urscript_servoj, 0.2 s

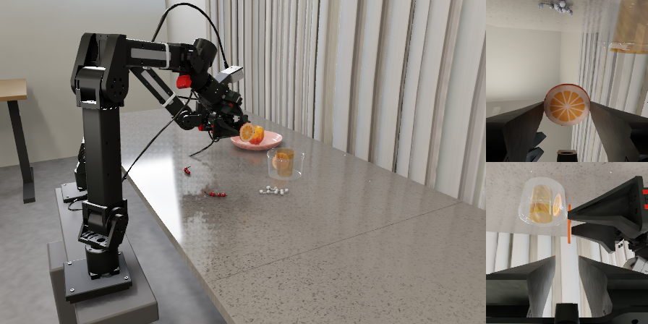R joints 39 94 87 -34 18 16, 396 0 200, 74 20 -65, -26 97 0, 25. L joints -11 113 60 48 64 0, 431 24 135, 30 -95 -4, 95 30 -5, 54. Camera -31 -1004 457, 38 86 -34, 91 -41 0
servoj([0.6752, 1.6357, 1.5157, -0.6017, 0.3223, 0.2736]) # right
rq_move(179) # right
servoj([-0.1847, 1.9657, 1.0452, 0.8386, 1.1205, -0.0035]) # left
rq_move(90) # left

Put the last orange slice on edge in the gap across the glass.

servoj([0.6705, 1.6488, 1.5143, -0.5867, 0.3201, 0.2707]) # right
rq_move(177) # right
servoj([-0.1897, 1.9797, 1.0659, 0.9236, 1.1587, -0.0385]) # left
rq_move(214) # left
